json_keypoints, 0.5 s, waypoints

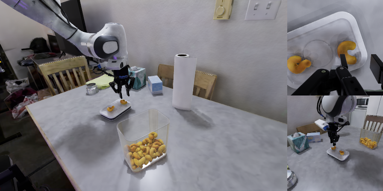R 699 121 84, 3 1 -100, 96 -27 2, 38. Camera 289 -425 440, 63 61 -48, 68 -73 -5
{"arm": {"points": [696.1, 120.6, 204.2, 671.5, 129.1, 83.5, 727.2, 113.6, 84.9]}}

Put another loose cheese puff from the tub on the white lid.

{"arm": {"points": [646.8, 41.0, 259.8, 619.5, 49.7, 139.9, 674.1, 32.9, 139.8]}}
